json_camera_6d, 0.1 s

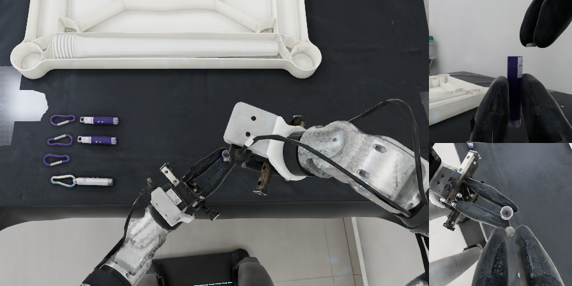R 42 17 559, -55 4 83, 32 -91 26, 8. L 12 27 599, 70 -69 -15, 67 72 -19, 12. Camera 719, 3 -26 -96
{"right": {"position": [0.042, 0.017, 0.559], "rotation": [-0.770, -0.408, -0.491, 0.317, -0.912, 0.261], "gripper": 0.008}, "left": {"position": [0.012, 0.027, 0.599], "rotation": [-0.238, -0.030, -0.971, 0.669, 0.720, -0.187], "gripper": 0.012}}

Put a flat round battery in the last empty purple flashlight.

{"right": {"position": [0.035, 0.016, 0.557], "rotation": [-0.772, -0.388, -0.504, 0.293, -0.920, 0.261], "gripper": 0.005}, "left": {"position": [0.012, 0.027, 0.599], "rotation": [-0.239, -0.030, -0.971, 0.669, 0.720, -0.186], "gripper": 0.000}}
